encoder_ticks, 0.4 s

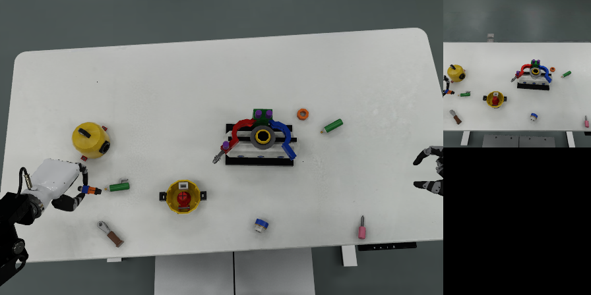R joints 66 -97 -4 109 -62 2 15, 334 -342 231, 11 79 -61, 99 -9 6, 31, tips -42 124 188, -44 174 205, -49 122 151, -69 128 142, -89 134 133. L joints -80 73 35 -105 75 9 6, 338 338 74, -2 -39 -92, 99 -15 4, 17, tips 37 101 197, 41 155 210, 44 111 155, 65 115 148, 87 119 142. Camera 158 27 959, 30 0 -95, 0 -100 0
2797,941,1998,3283,1346,2070,2221,31,-42,124,188,-44,174,205,-49,122,151,-69,128,142,-89,134,133,1133,2884,2451,857,2897,2147,2122,17,37,101,197,41,155,210,44,111,155,65,115,148,87,119,142

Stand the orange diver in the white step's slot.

2802,943,2001,3317,1316,2028,2217,28,-42,124,188,-44,175,205,-49,122,151,-69,128,142,-89,134,133,1112,2887,2435,844,2878,2122,2097,0,37,101,197,41,155,210,44,111,155,65,115,148,87,119,142
